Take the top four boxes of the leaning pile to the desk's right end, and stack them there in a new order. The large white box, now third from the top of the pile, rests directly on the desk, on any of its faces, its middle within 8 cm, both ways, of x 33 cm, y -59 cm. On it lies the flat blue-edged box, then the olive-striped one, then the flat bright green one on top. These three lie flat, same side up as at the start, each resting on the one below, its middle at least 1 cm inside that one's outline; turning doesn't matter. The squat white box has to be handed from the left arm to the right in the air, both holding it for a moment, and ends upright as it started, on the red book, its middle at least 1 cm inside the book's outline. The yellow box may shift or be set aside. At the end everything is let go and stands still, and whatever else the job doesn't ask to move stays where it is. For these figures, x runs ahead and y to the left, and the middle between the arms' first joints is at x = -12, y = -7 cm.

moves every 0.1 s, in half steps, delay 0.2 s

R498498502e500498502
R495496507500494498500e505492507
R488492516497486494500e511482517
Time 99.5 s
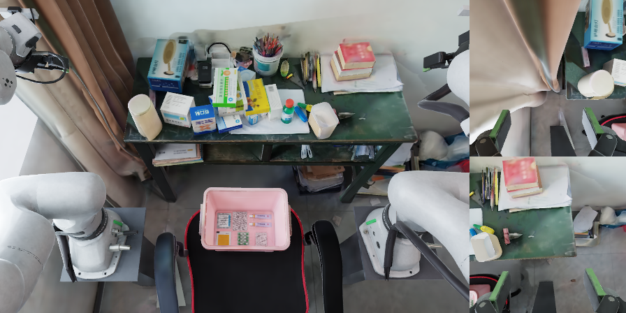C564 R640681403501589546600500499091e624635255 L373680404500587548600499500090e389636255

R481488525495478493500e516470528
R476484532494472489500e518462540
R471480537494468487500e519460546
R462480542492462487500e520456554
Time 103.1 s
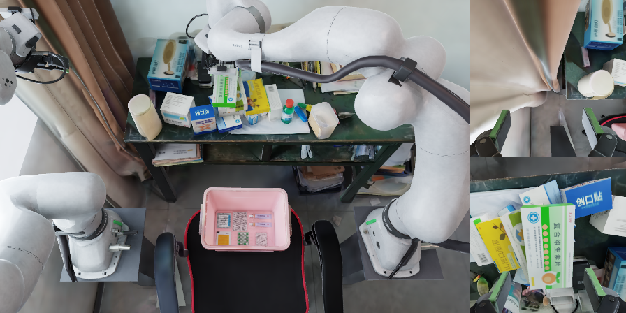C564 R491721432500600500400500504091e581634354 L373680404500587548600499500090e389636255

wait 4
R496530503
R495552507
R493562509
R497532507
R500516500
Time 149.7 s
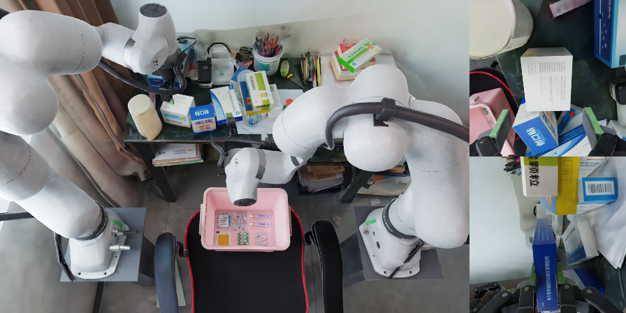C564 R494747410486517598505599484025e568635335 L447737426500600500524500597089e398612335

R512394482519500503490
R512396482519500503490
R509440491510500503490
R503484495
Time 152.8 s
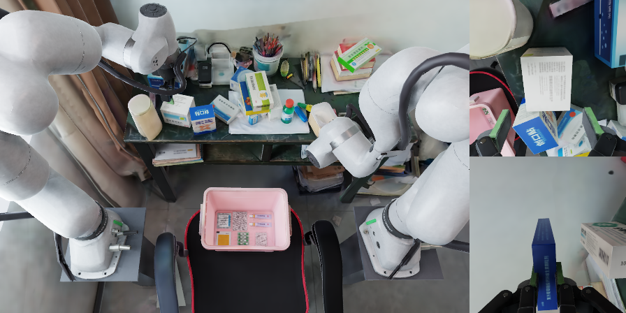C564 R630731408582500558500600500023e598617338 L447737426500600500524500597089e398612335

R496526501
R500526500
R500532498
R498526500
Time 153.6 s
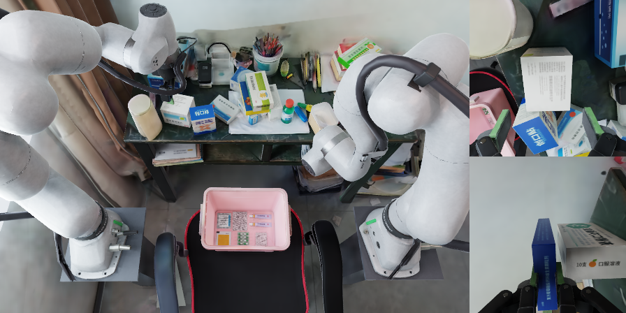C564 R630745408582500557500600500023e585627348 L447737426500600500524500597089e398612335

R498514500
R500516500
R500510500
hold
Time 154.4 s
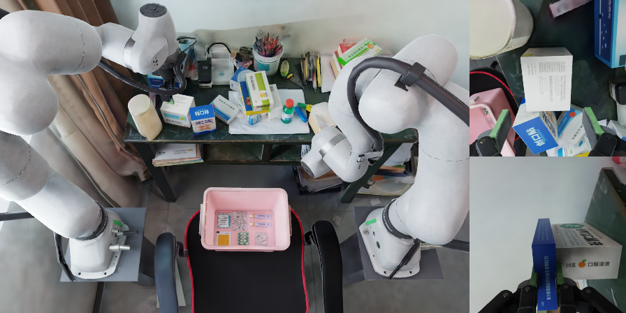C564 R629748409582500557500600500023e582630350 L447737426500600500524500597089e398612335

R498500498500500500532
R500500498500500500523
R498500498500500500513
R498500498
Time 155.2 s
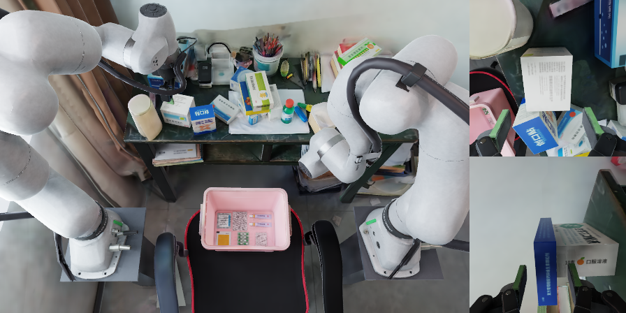C564 R624747405582500557500600500056e584628348 L447737426500600500524500597089e398612335

R493404493500500500513
R506380501498502500521
R502386498498500500511
R495392497500498500522
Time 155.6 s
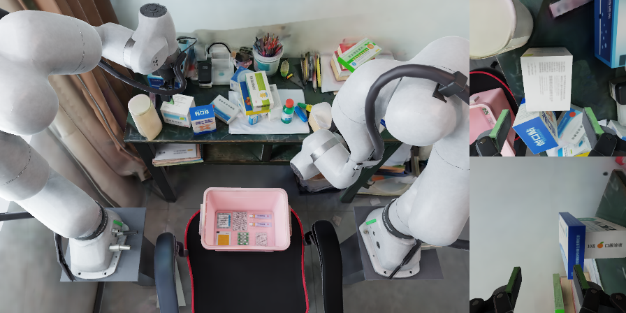C564 R620730402582500557500600500070e593619336 L447737426500600500524500597089e398612335

R497392494498498500512
R499436496498500500511
R500482498
R500512500
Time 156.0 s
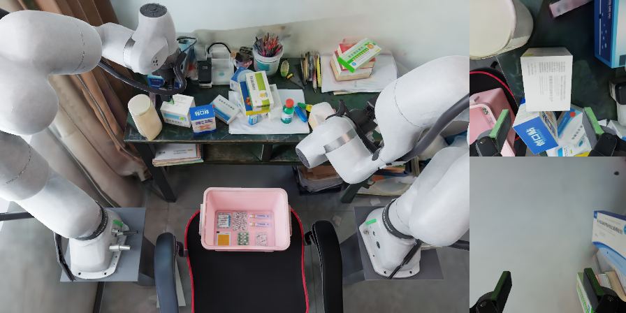C564 R619711401582501557499600500091e611610324 L447737426500600500524500597089e398612335

R498508500
hold
hold
hold
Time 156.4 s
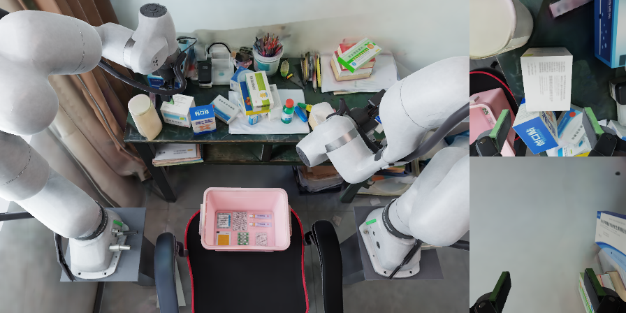C564 R619711401582500557500600500091e613610323 L447737426500600500524500597089e398612335

hold
R498504500498502502500e498500500
R492514499493508507500e495502505
R479530497486516514500e486504512
R465544497479522521500e477506520
R447556498476526528500e468508527
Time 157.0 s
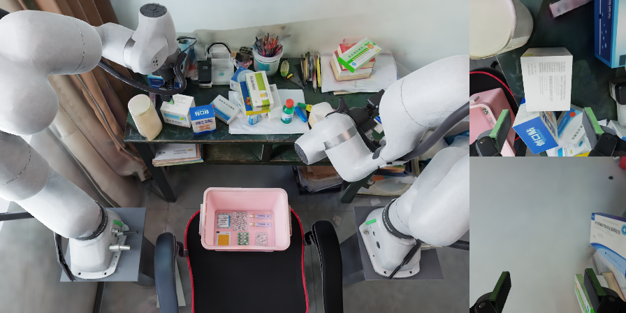C564 R618713401584506553496600496091e613610324 L447737426500600500524500597089e398612335

R427564500473530534500e464512531
R406568504468530543500e461514536
R383568513469528549500e461516540
R362558524472526557500e466518541
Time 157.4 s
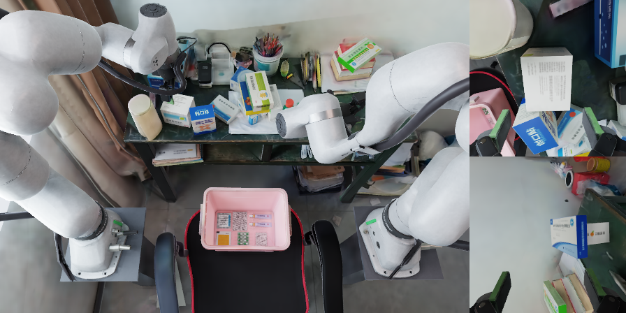C564 R605725400588535532470593480091e608612328 L447737426500600500524500597089e398612335

R342548537474524560500e464520546
R330532553479520564500e466522545
R326514568483516563500e468524547
R332498579489514562500e472524544
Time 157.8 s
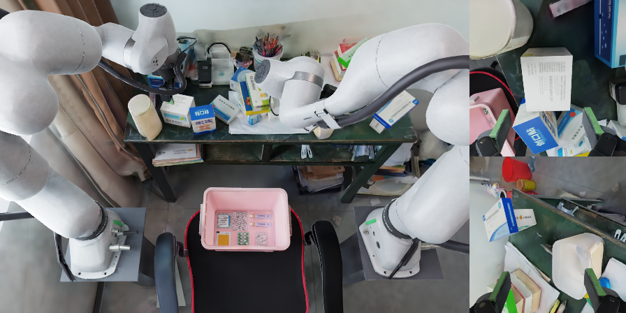C564 R574736406566574507429566473091e602615336 L447737426500600500524500597089e398612335

R343482588495512559500e476524544
R361470589500508555500e481524539
R385464583501506546500e485520535
R409466572501506536500e486518528
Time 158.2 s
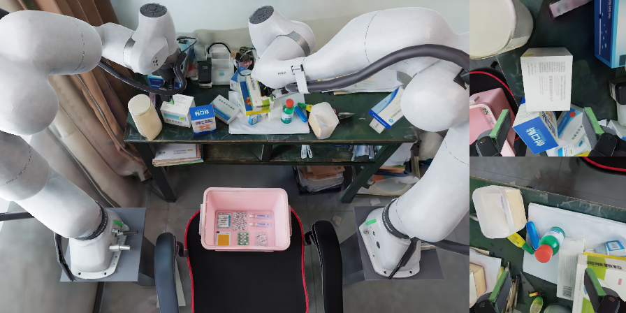C564 R539734424526597498406525478091e597620345 L447737426500600500524500597089e398612335

R435474556502504526500e489516524
R464486531502502516500e496508513
R489498510e501502504
R500504500
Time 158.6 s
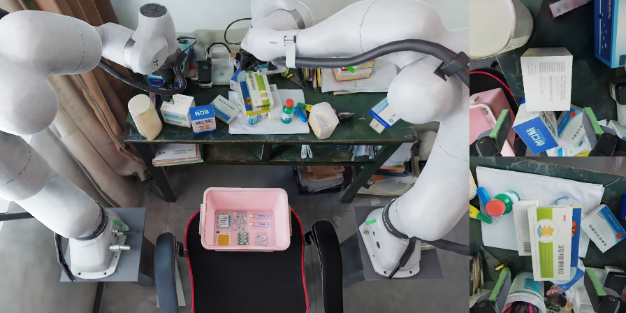C564 R522726438501600500402501482091e594623350 L447737426500600500524500597089e398612335

R500504498
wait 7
R500530500
R498560502
R499578504
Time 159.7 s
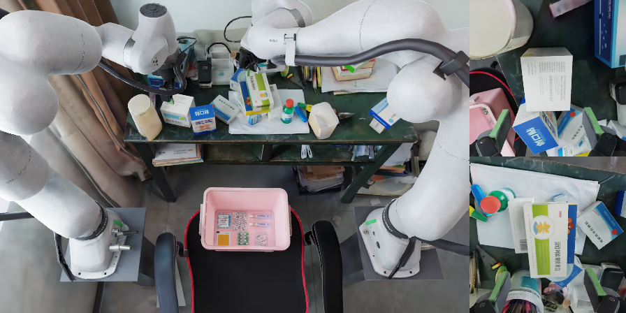C564 R521727438500600500402500482091e594623351 L447737426500600500524500597089e398612335

R497552505
R498534500
R500530498
R500538500
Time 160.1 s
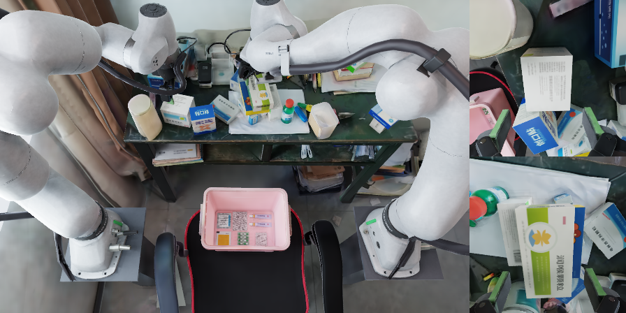C564 R521740439500600500402500482091e591627354 L447737426500600500524500597089e398612335

R500532502
R500514500
R500510500
R500514500e508504513
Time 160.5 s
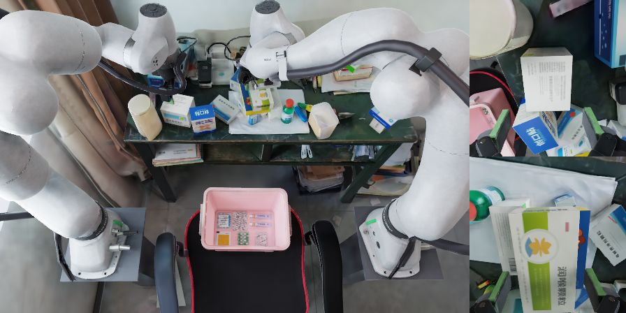C564 R521747439500600500402500482091e590629356 L447737426500600500524500597089e398612335

R500518500e508506515
R502516502
R500512500
R498514498
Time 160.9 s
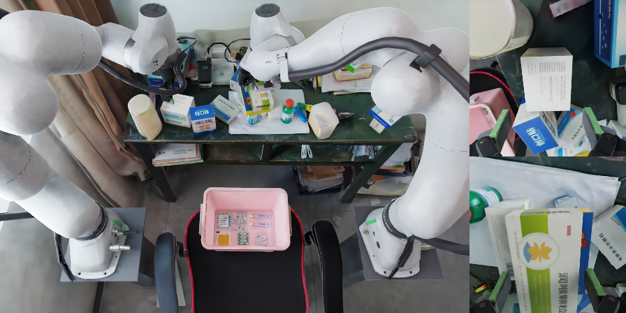C564 R521749439500600499402499482091e590630358 L447737426500600500524500597089e398612335

R500510500
R502504500
hold
hold
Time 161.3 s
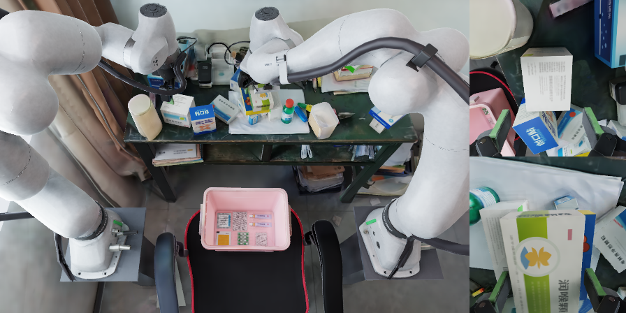C564 R521752439499600499402499482091e590630359 L447737426500600500524500597089e398612335

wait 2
R502500500500500498460
R502502500500500498460
R500500500500500500460
R498500502500500500460
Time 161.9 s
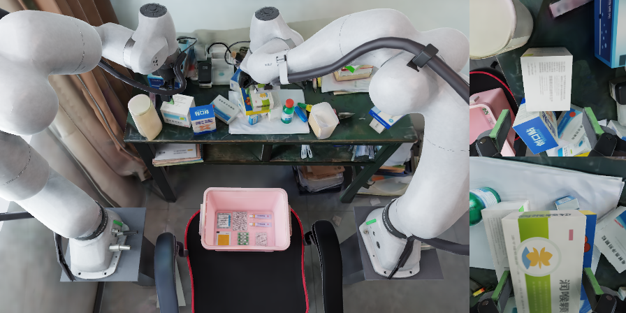C564 R521752438500600499402500482077e590630358 L447737426500600500524500597089e398612335

R498500502500500500460
R498500500500500500460
R498466500500500500460
R498432500
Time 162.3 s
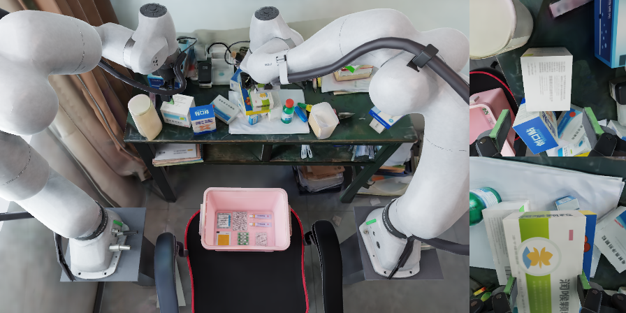C564 R521751439500600500402500482070e590630358 L447737426500600500524500597089e398612335

R500406498
R501410496
R500458498
R500490498
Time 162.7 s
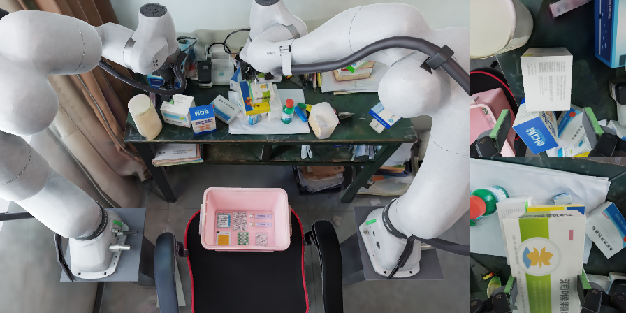C564 R521737439500600500402500482070e593626355 L447737426500600500524500597089e398612335

R500506498
R498500500
hold
hold
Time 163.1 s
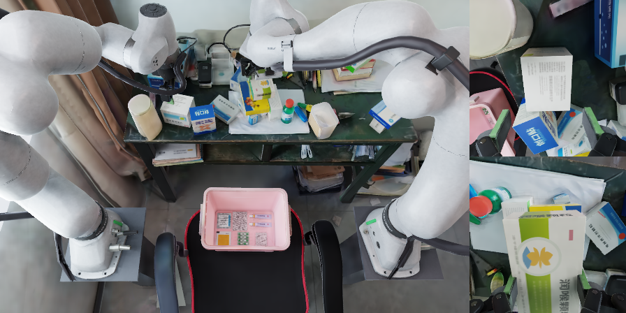C564 R521734439500600500402500482070e594625354 L447737426500600500524500597089e398612335

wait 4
R522498509500506500490e510494499
R583492528502518500490e533482493
R669484550502534500490e566464482
R742480550502548500490e592452466
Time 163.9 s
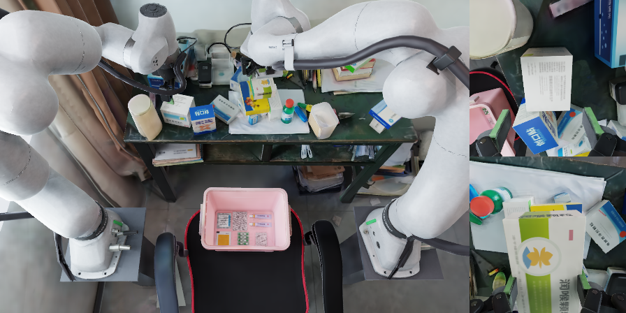C564 R527734441500600499401500488070e598623352 L447737426500600500524500597089e398612335

R783482525502558500490e599450447
R798488489502564498490e594452424
R794496449502566500490e581458405
R768502414502564500490e564468396
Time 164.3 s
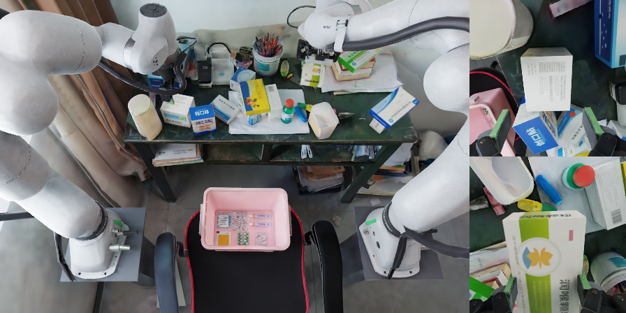C564 R585729448501600499405501532070e615615342 L447737426500600500524500597089e398612335

R725510392502560502490e541478393
R670514390502552502490e521486406
R618514410502538500490e506494428
R561512445502522500490e498498460
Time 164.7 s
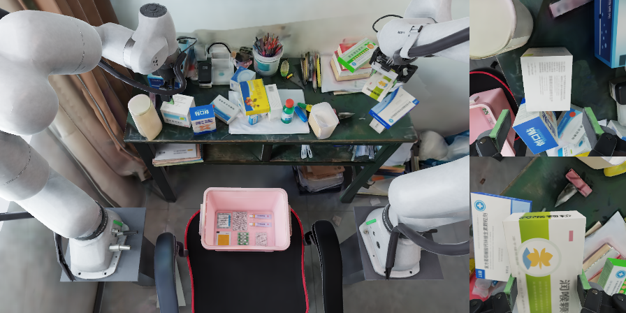C564 R635731427500600500429500571070e625609324 L447737426500600500524500597089e398612335

R516504484500508500490e498500486
hold
R499500504
hold
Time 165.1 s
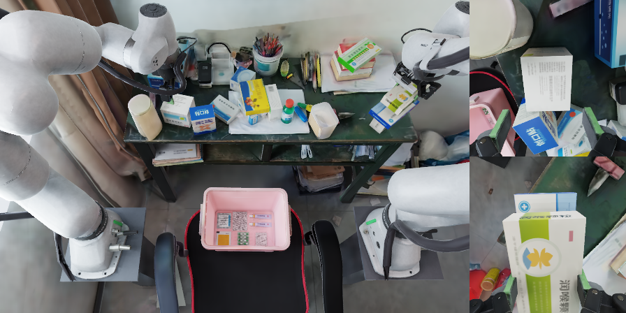C564 R643732420500600500436500577070e626609317 L447737426500600500524500597089e398612335

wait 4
R500516500
R498528500
R498532500
R498522500
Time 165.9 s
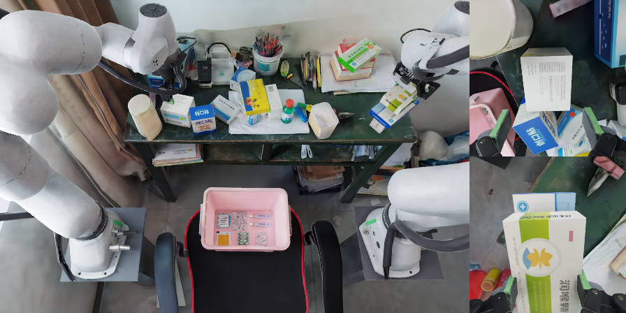C564 R643734420500600500436500577070e626609318 L447737426500600500524500597089e398612335

R500514498
R500516498
R500512500
R500510500
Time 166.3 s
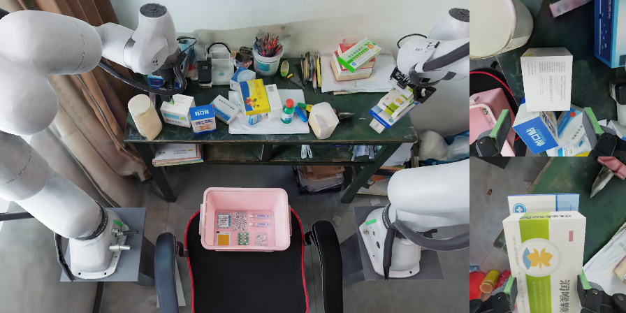C564 R643739420500600500436500577070e626609321 L447737426500600500524500597089e398612335

R498510500
R498514500
R500510500
hold
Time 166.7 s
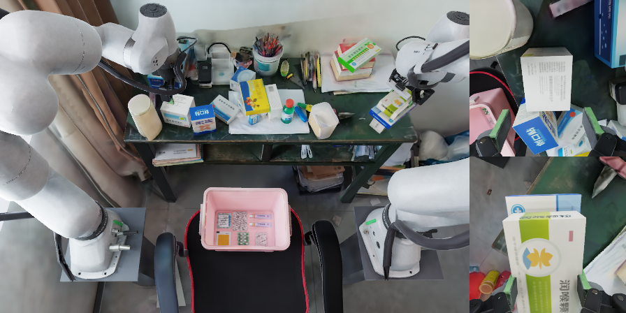C564 R643741420500600500436500577070e627609323 L447737426500600500524500597089e398612335

hold
hold
R500498498502500500521
R500498498502500500521
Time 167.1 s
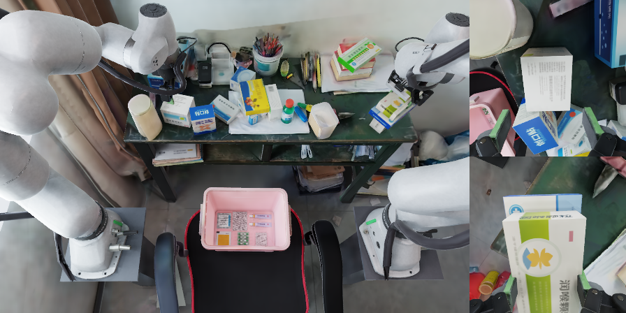C564 R643742420500600500436500577070e627609324 L447737426500600500524500597089e398612335

R500498498500500500521
R500498500500500500513
R500452502
R500406502
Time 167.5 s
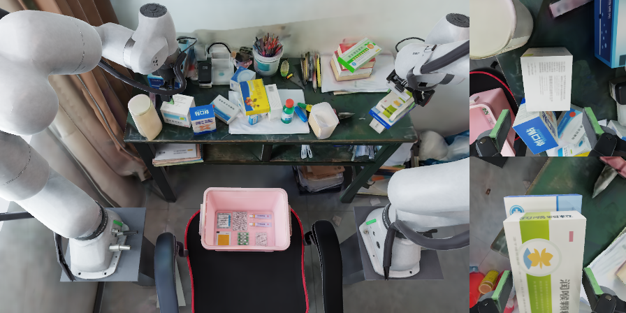C564 R643741420500600500436500577089e626609322 L447737426500600500524500597089e398612335

R500420498
R499476494
R500522500
R503510506
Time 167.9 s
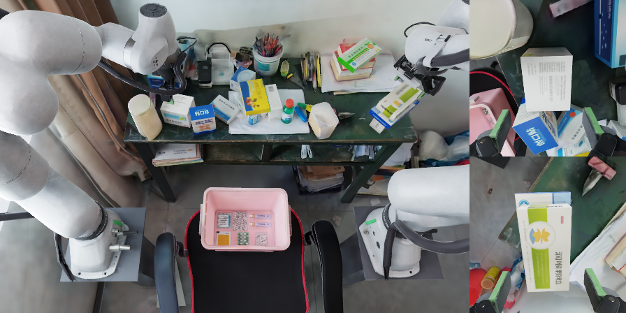C564 R642728420500600500436500577091e625609314 L447737426500600500524500597089e398612335

R500494502
hold
hold
hold
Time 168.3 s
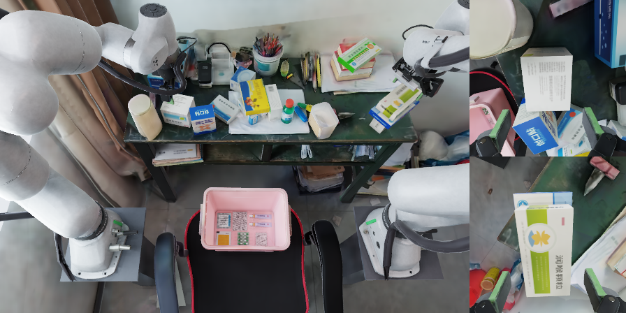C564 R643729420500600500436500577091e626609315 L447737426500600500524500597089e398612335

hold
R499498510e501500510
R495492535e502500530
R486484573e505502562
R473482605498500498500e505508590
R462482625e504516609
